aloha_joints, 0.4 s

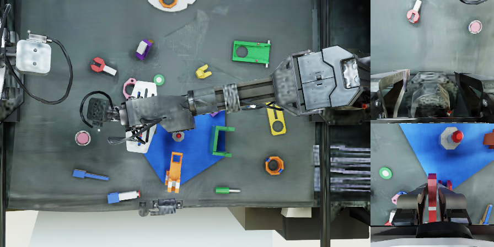R joints 9 39 -28 1 79 18, -90 46 74, -1 -1 -100, -99 14 0, 14. L joints -2 -35 31 0 90 -3, -5 290 244, 1 -7 -100, -100 0 -1, 63. Camera -122 0 852, 3 -6 -100, 0 -100 6
[-0.037, -0.619, 0.542, 0.002, 1.575, -0.051, 1.00, 0.151, 0.673, -0.493, 0.014, 1.381, 0.312, 0.22]

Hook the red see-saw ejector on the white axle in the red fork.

[-0.037, -0.619, 0.542, 0.002, 1.575, -0.051, 1.00, 0.182, 0.691, -0.531, 0.013, 1.395, 0.335, 0.00]
